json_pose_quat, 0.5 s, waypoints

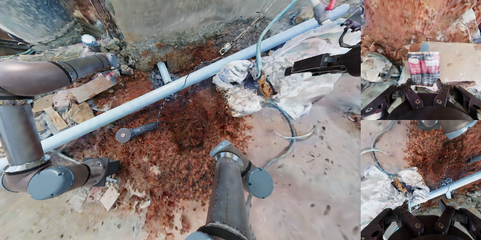R 374 -491 756, 46 2 -89, 1 100 2, 88. L 822 575 255, 8 32 -94, -66 72 20, 77. Camera 136 -104 1029, 27 0 -96, 0 -100 0
{"right": {"position": [0.374, -0.491, 0.756], "rotation": [0.238, 0.007, 0.971, 0.010], "gripper": 0.088}, "left": {"position": [0.822, 0.575, 0.255], "rotation": [0.094, -0.346, 0.923, 0.141], "gripper": 0.077}}

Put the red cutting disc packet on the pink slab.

{"left": {"position": [0.824, 0.575, 0.221], "rotation": [0.103, -0.339, 0.925, 0.137], "gripper": 0.036}}
